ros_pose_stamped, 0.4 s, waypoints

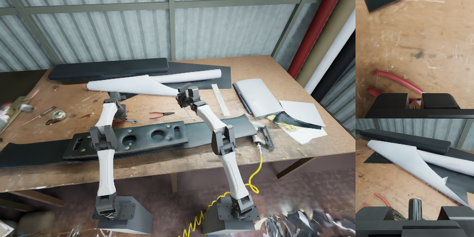R 638 -25 137, 73 54 -41, 60 -80 1, 23. L 570 386 23, 43 6 -90, 14 -99 0, 0. Camera -110 -13 872, 63 1 -77, 0 -100 0
right_pose: {position: {x: 0.6375, y: -0.0251, z: 0.1365}, orientation: {x: -0.796, y: -0.265, z: -0.518, w: 0.169}}
right_gripper: {position: 0.0231}
left_pose: {position: {x: 0.5696, y: 0.3862, z: 0.0234}, orientation: {x: -0.972, y: -0.069, z: -0.222, w: 0.015}}
left_gripper: {position: 0.0002}

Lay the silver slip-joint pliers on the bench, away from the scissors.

right_pose: {position: {x: 0.5294, y: -0.0635, z: 0.1763}, orientation: {x: -0.698, y: -0.467, z: -0.514, w: 0.173}}
right_gripper: {position: 0.0000}
left_pose: {position: {x: 0.5761, y: 0.3907, z: 0.0552}, orientation: {x: -0.934, y: -0.210, z: -0.282, w: 0.072}}
left_gripper: {position: 0.0272}
